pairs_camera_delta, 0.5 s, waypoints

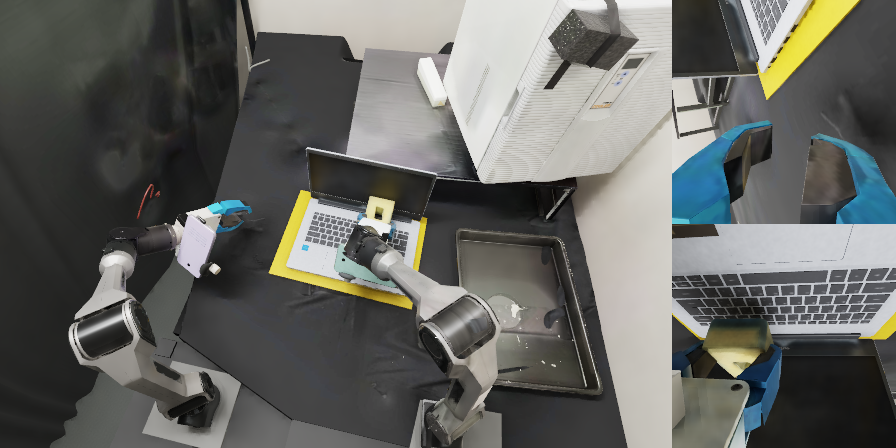R 107 -4 1055, 13 -10 99, -97 -23 10, 59. L -243 -30 1050, 64 -17 75, -42 74 53, 28. Camera 969, 1 -53 -85

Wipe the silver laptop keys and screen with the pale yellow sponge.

R: position x=+5 y=+6 z=+14 rotation rx=-0.1 ry=+0.9 rz=-0.7 grip=-40 | L: position x=+0 y=-1 z=+0 rotation rx=-0.1 ry=+0.0 rz=+0.5 grip=-1
